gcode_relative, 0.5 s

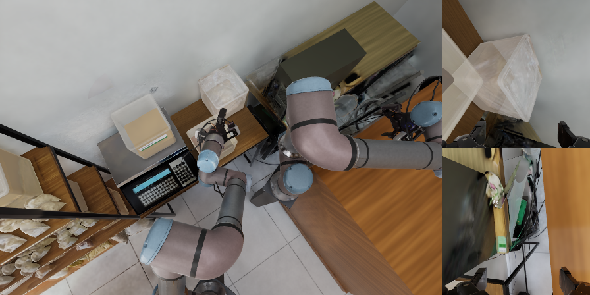R -143 -684 378, 40 -9 -91, -82 41 -40, 88. L 420 -362 283, 33 -80 -50, 19 -46 86, 87. Camera 161 5 1268, 17 -23 -96, -80 -60 0

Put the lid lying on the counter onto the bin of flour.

T2 G91 G1 X0.4 Y0.4 Z-0.3 A0.0 B0.0 C0.0 S87.4
